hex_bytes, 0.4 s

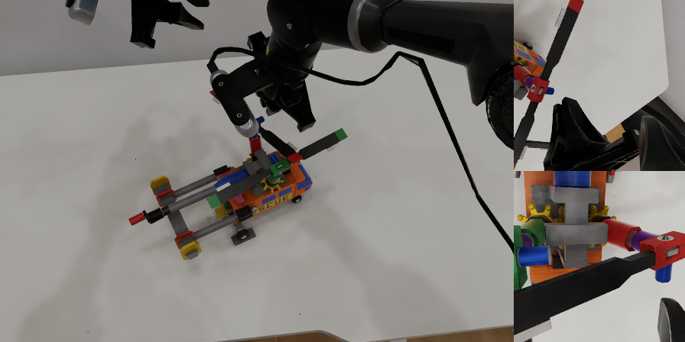R 21 522 426, -12 96 24, -48 -27 83, 8. L -80 392 471, 49 81 32, 22 -47 85, 24. Camera 718, 0 86 51, 100 0 0

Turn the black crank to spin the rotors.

7EB8038168097FE800EE5800800800800800800C52
